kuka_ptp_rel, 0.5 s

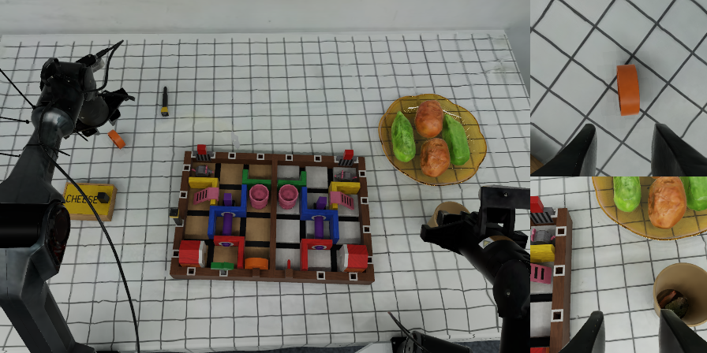R joints -18 43 -44 10 56 -14, 205 -325 239, 65 -7 -76, -11 -99 1, 28. L joints 0 119 -103 5 65 -39, 474 306 121, 23 11 -97, 59 -80 5, 29. Camera 0 -2 866, 42 -3 -91, -4 -100 2

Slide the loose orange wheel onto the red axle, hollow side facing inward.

R: PTP_REL {A1 0.43, A2 -0.63, A3 0.18, A4 -0.50, A5 -0.31, A6 0.91}
R: GRIP(28.2)
L: PTP_REL {A1 -0.45, A2 3.43, A3 0.06, A4 0.85, A5 -1.33, A6 -2.10}
L: GRIP(28.7)
